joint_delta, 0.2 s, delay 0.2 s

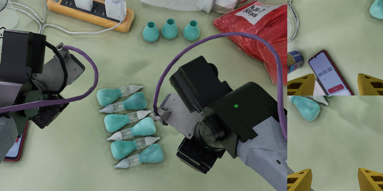R joints 29 83 69 -68 3 -26, 243 -106 135, 14 2 -99, 81 -58 10, 51. L joints -9 86 67 -46 -6 39, 352 194 138, 44 5 -90, -64 -68 -35, 48. Camera 58 10 801, 39 -2 -92, -4 -100 0

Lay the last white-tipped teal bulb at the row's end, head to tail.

R417452514455413498500 L500500500500500500501
